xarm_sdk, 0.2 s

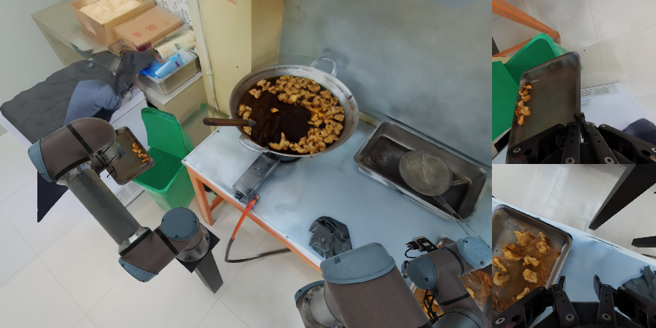R 389 -401 169, 0 -1 -100, -36 93 0, 52. L 21 1020 -77, 32 22 -92, -93 28 -26, 4. Camera -119 -67 1189, 42 34 -84, 63 -78 0
right.set_servo_cartesian([389.1, -400.5, 169.1, -179.7, -0.3, -158.7])
right.set_gripper_position(503)
left.set_servo_cartesian([20.6, 1019.7, -76.7, -164.4, 16.9, -102.1])
left.set_gripper_position(43)

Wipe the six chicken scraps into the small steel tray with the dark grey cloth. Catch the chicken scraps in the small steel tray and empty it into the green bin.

right.set_servo_cartesian([389.2, -400.4, 169.2, -179.7, -0.3, -158.7])
right.set_gripper_position(509)
left.set_servo_cartesian([28.6, 1016.8, -65.0, -174.0, 28.9, -105.3])
left.set_gripper_position(2)
